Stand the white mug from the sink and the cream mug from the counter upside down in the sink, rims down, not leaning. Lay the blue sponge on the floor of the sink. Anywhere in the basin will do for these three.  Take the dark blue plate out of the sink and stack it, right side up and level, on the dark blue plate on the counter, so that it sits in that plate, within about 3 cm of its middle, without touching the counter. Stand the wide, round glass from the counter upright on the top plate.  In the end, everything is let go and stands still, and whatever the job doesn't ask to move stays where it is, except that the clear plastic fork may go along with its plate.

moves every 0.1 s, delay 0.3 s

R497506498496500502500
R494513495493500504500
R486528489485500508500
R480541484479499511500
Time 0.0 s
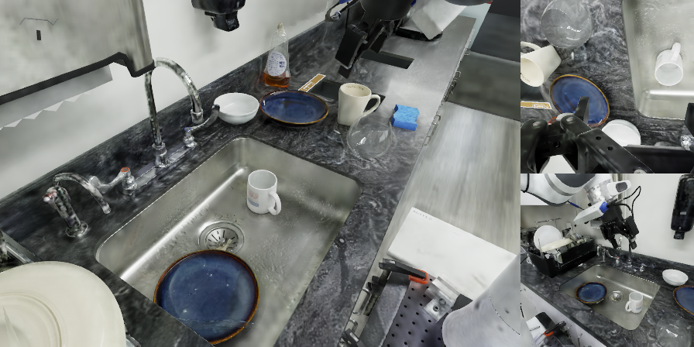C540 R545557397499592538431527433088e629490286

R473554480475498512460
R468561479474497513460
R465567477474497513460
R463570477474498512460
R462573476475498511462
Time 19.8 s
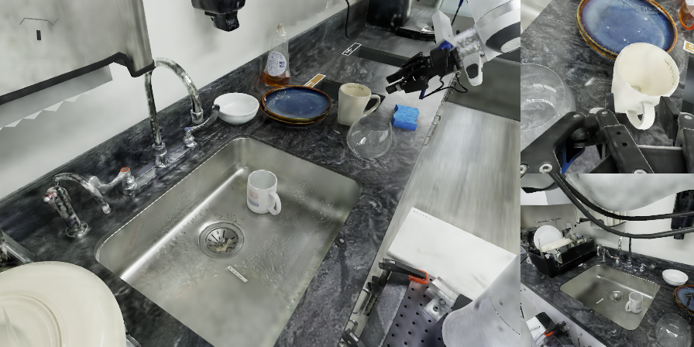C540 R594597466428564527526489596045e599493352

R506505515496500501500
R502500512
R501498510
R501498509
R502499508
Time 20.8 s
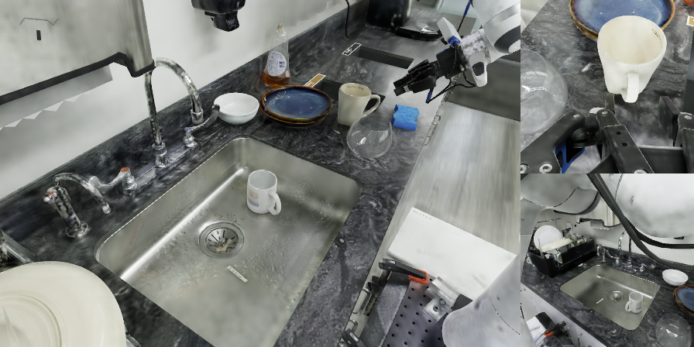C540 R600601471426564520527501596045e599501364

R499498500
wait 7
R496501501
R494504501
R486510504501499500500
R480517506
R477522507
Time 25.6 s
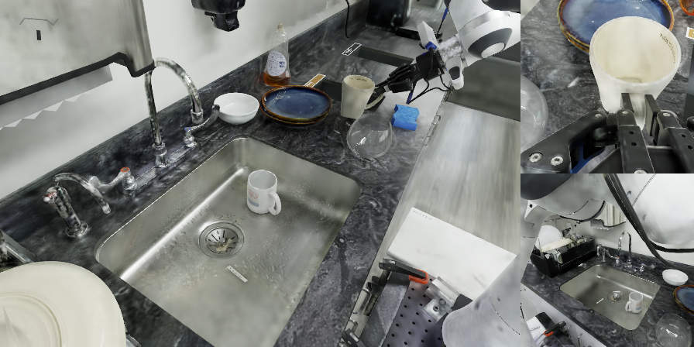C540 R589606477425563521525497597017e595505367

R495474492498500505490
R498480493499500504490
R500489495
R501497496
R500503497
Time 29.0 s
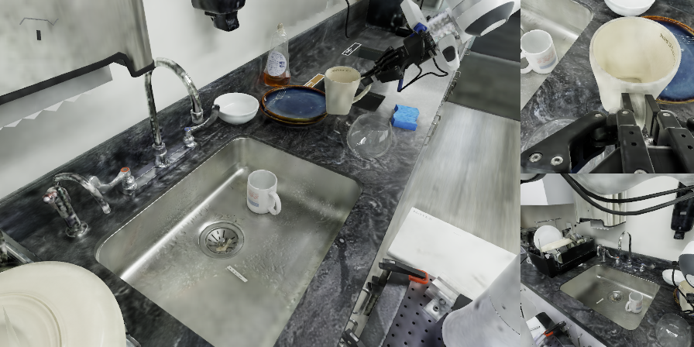C540 R567590452432572515510489599017e600487338

R456514416509482480490
R457515418509482480490
R459519421510482480490
R461522425510483479490
R463527428511483479490
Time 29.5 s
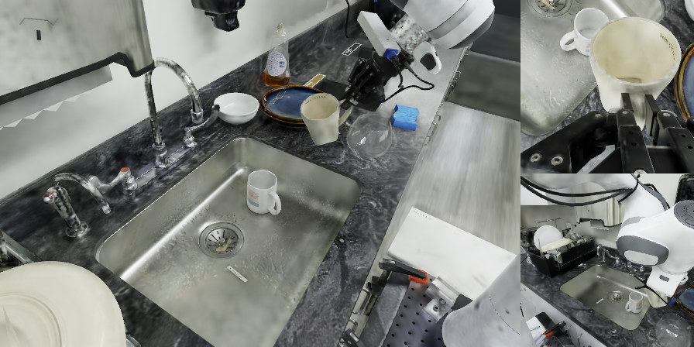C540 R550594427450586509483480596017e608482321

R464530431511483478490
R467535436511482477490
R469539440511482477490
R469544446511482476490
R468549449511482476490
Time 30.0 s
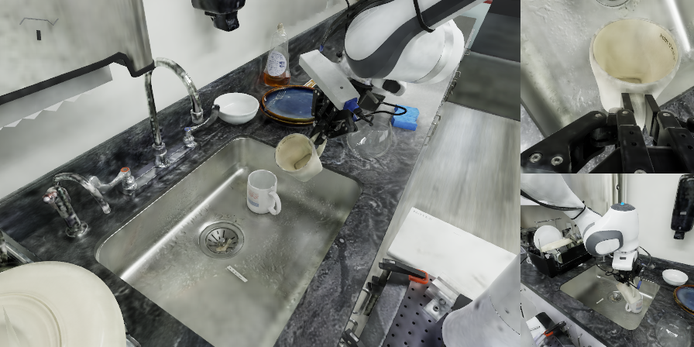C540 R532603401474596511452477584017e607482312

R466552451511482477490
R463553452510482477490
R462552455509483477490
R461552457508484477490
R465549465507486481490
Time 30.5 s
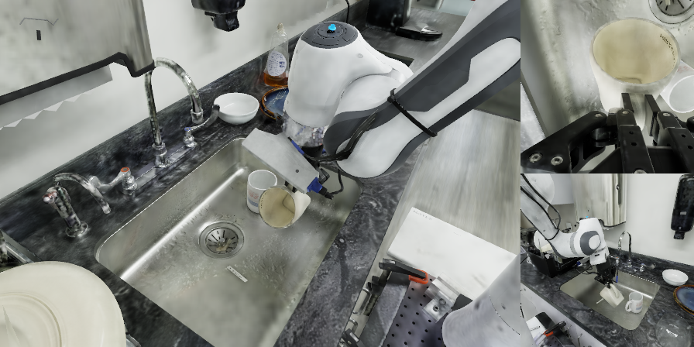C540 R520619378501597525424484564017e595482313

R469547470506489483490
R480541482504493488490
R488536491503497492490
R495526499502499495490
R500519504502500496490
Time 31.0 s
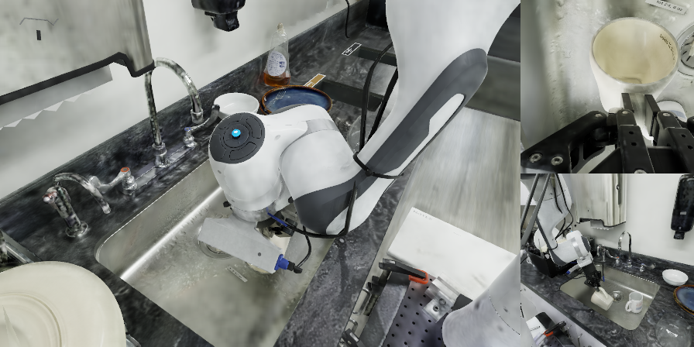C540 R508635361517591537411499545017e577488328

R503511505502500497490
R504506504503500498490
R505503502503500498490
R505503501503500498490
R506503501503500498490
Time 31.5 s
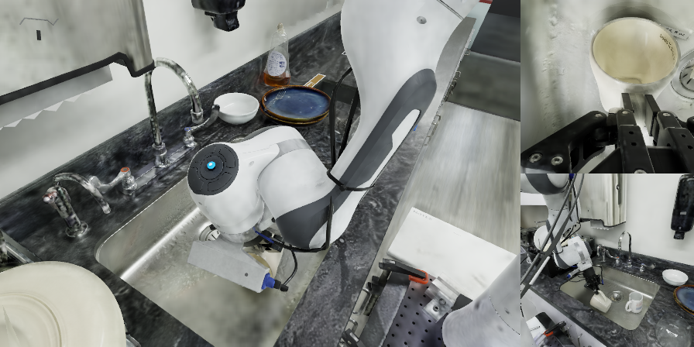C540 R504643360520591536410503543017e569494335

R506503501503500498490
R505502501502500498490
R504502500
R503501501
R502501501
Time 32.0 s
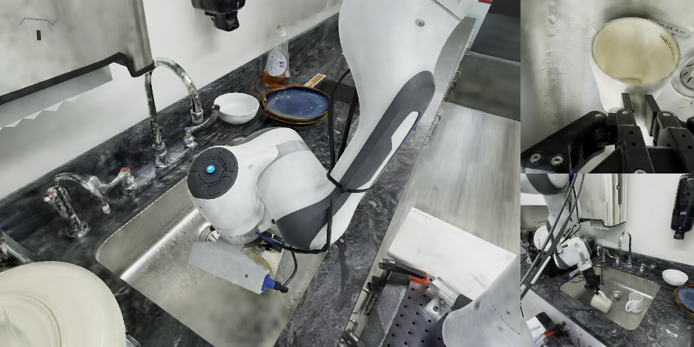C540 R505643360521590538410503543017e568494335

hold
hold
hold
hold
R500500500500500500525
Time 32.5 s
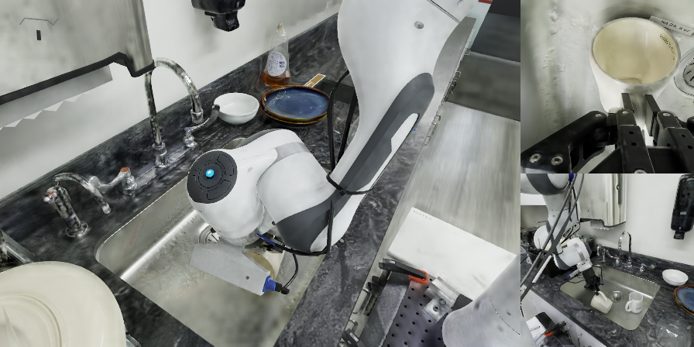C540 R505643360522590539410503543017e568494334

R500500500500500500525
R500500500500500500525
R500501499500500500517
R500501499500500500508
hold
hold
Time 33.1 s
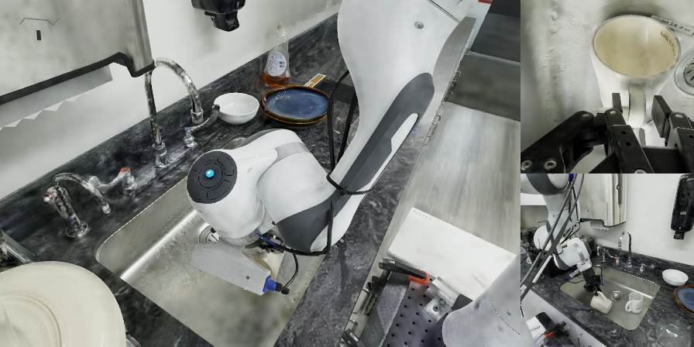C540 R506643360522590539410503543038e568494334

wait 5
R500500500497500502500
R500500501493500503500
R501499502485501507500
R503498503478501510500
R506496505472500513500
R507492506470500515500
R507490505470499517500
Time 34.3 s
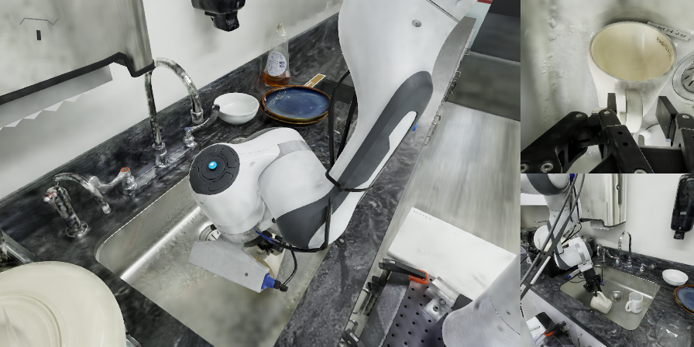C540 R504645360518594529411504545042e570494336

R506489505471499518500
R506491505471499518500
R505493505472499518500
R503497505471499519500
R501501503470499519500e543527561
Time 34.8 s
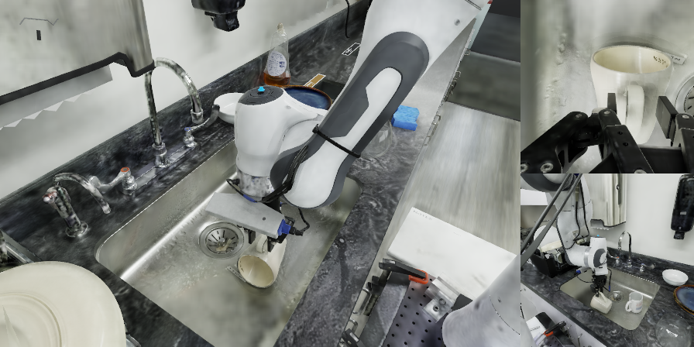C540 R506644362501599488411507545042e580493345

R497503503468500519500e547538570
R492502504466501520500
R488501505466502521500
R485500506467503521500
R484499505471503520500
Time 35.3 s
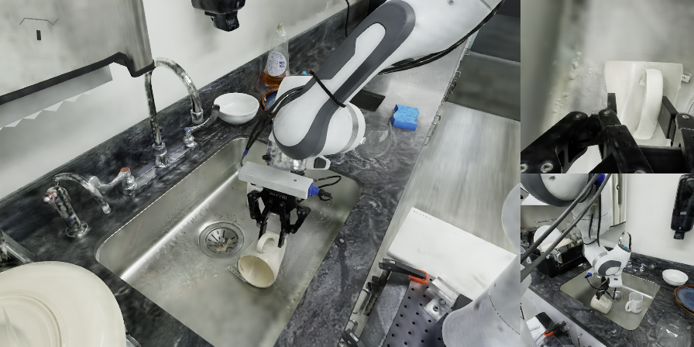C540 R511644363487590458410507543042e591498358

R485498506475503518500
R487497506481502514500
R489496507486502511500
R490495507492502508500
R492494507496501506500
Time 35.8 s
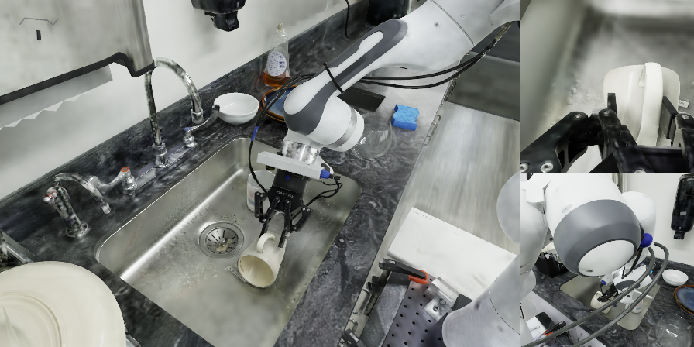C540 R511646363472565430410507542042e605515377

R495493506498501505500
R497493506499501504500
R497493506500501504500
R498494506500501503500
R500496504500501502460
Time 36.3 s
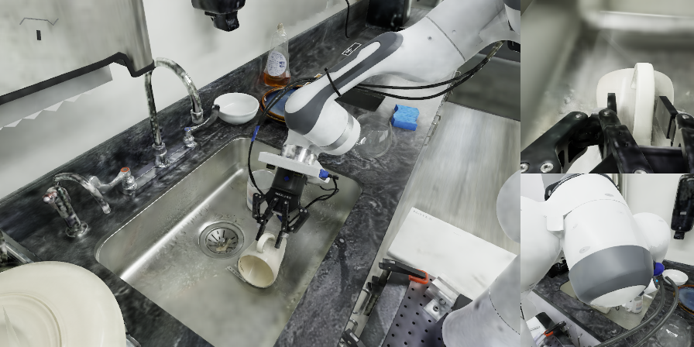C540 R508646364468557424410505542042e608523382

R502497502500501501460
R502498501500500500461
R502499499500500500471
R501499499500500499481
R501499499501500499483e496495497
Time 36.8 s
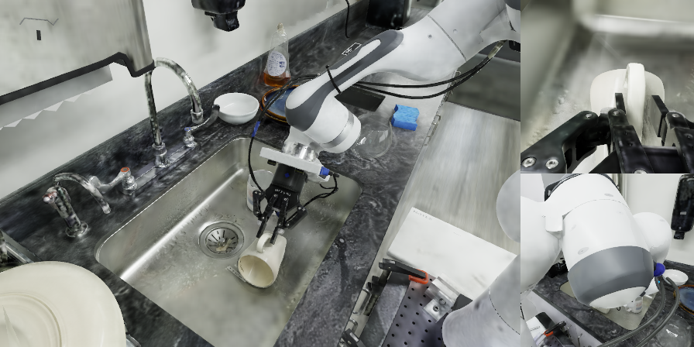C540 R508645365465555424410503543024e608523382

R501499499501500499483
R501499499501500499483
hold
R501500498
R501500498
hold
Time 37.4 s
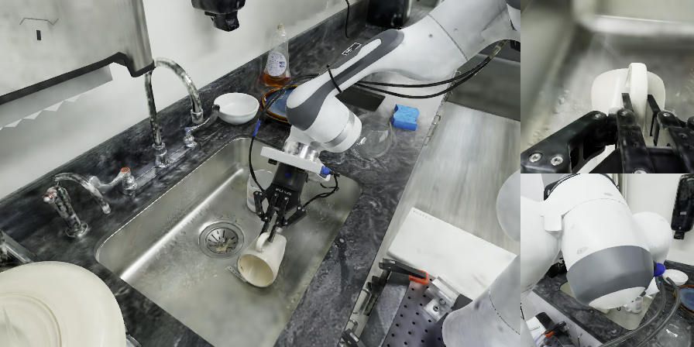C540 R508645366465555424410503544017e608523382

hold
hold
R500502501
R499502501
R499502501
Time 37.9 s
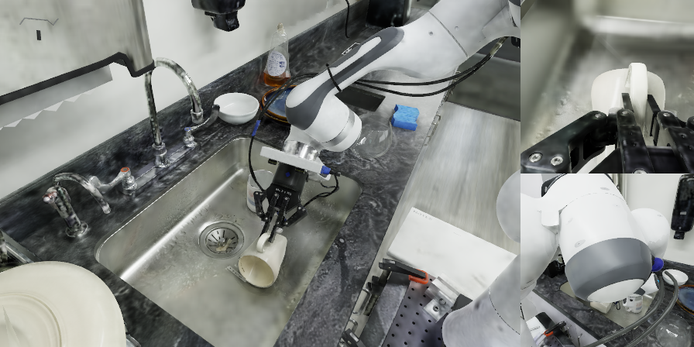C540 R508644365466556424410503543017e607522381

R499501501
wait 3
R499498500
R499495500
R497489499501498503490
R496483498503495505490
R493481495507490510490
R492480493510485515490
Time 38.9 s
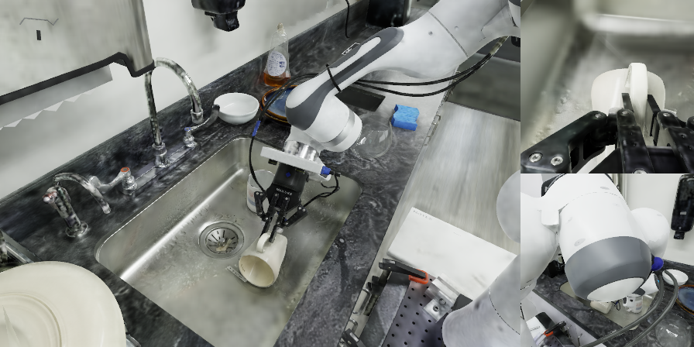C540 R508645365466556425410503543017e607521381

R493483491514481518490
R494487491516479520490
R494490492517478521490
R494491494517478522490
R493493495518478522490
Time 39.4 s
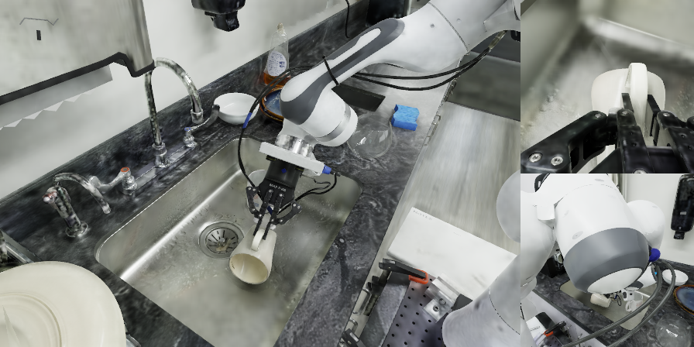C540 R503639362468559426405481525017e607519380

R491494497518478523490e506498498
R490496497518478523490
R489497498518478523490
R488499498518478523490
R486500499518478523490
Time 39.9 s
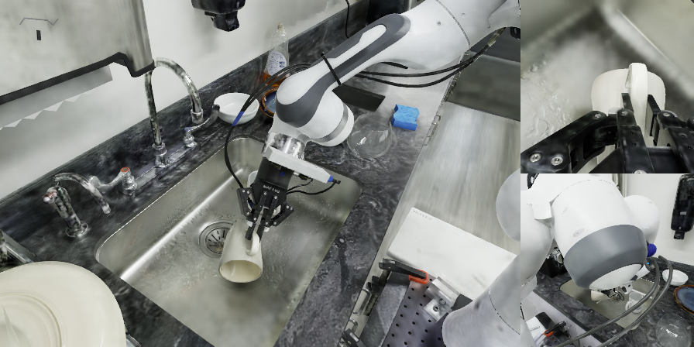C540 R500638359471565430410456495017e607518379

R484501499517478524490
R481502499516478524490
R478502499516478525490
R475502499516478526490
R473502500516478526490
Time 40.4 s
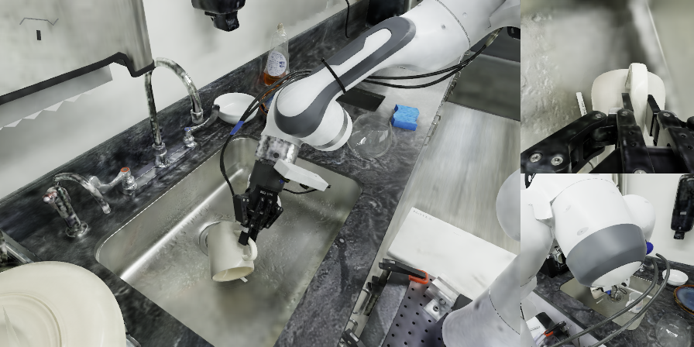C540 R497639357472574438434439456017e606518379

R472502500515478526490
R471502501515478526490
R471502502515478527490
R470503503515479527490
R470505504515479527490e500528514
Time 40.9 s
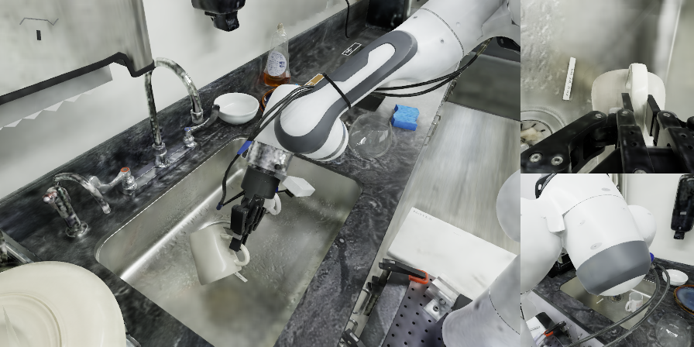C540 R491642356469577444466436431017e605522381

R470506504516479527490e498530514
R470507505516479526490
R469507506516479526490
R469508508516479527490
R468509509516479527490
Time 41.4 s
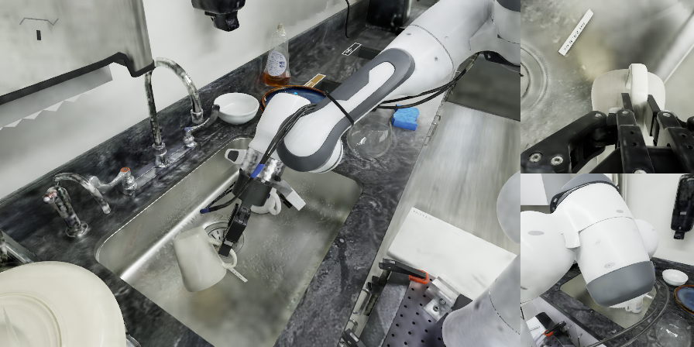C540 R485644355463578449506448415017e604528385

R467509509515479527490
R467509509514479527490
R466509508514480526490
R468510508512484523490
R470512508510487521490
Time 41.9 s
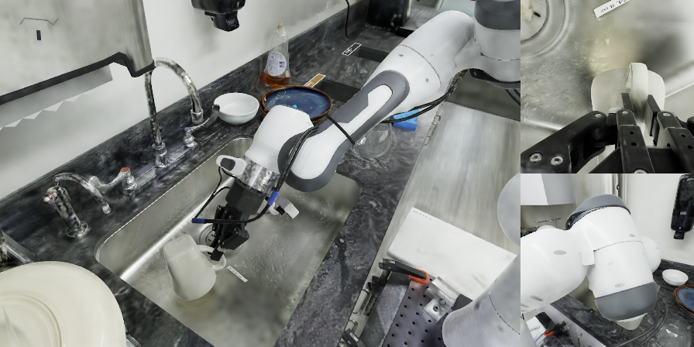C540 R479649356456577453544473414017e603536388

R475513507506493516490
R479514506503497511490
R483512506501499508490
R486512506501500506490
R488509506501501505490
